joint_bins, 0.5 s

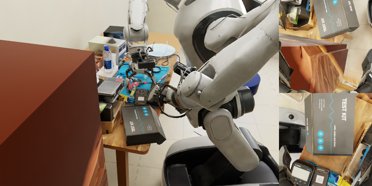R joints -141 80 141 -111 14 -10 18, 283 109 191, -6 58 -82, 99 11 0, 120. L joints 51 43 -22 -128 82 -16 52, 213 323 261, 28 -71 -64, -86 11 -50, 120. Camera 349 1063 786, -5 -84 -54, -100 6 0

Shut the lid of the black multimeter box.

done
